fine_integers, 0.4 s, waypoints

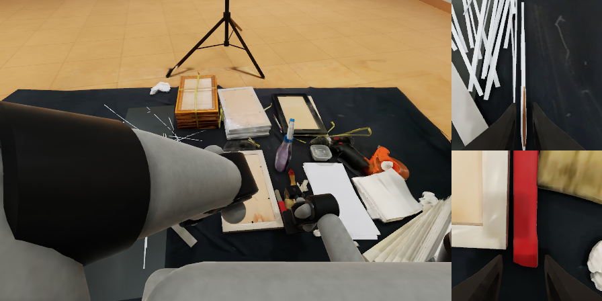R 410 -172 40, 28 5 -96, 14 -99 -1, 38. L 480 208 26, 54 16 -82, 28 -96 0, 16. Base. Camera 64 60 749, 70 -1 -71, 0 -100 1
41032,-17206,4015,-30746,-2108,-4502,3848,48015,20752,2571,-28955,-4069,-8989,1556,0,0,0

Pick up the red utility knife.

40684,-17468,2644,-30824,-2120,-4399,3978,48177,20706,2251,-28910,-3967,-9066,1691,-23,18,-2
